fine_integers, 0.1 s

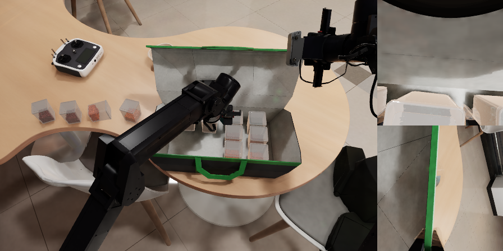R 533 -253 271, 68 44 -58, 67 -5 74, 5. L 485 -36 53, 48 -3 -87, -5 -100 0, 57. Camera 0 -1 704, 57 4 -82, 2 -100 -4
53332,-25310,27080,16770,19696,12706,478,48464,-3562,5307,30276,-727,7819,5729

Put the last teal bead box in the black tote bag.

53336,-25310,27074,16782,19705,12696,0,48420,-3456,5396,30256,-807,7760,6347
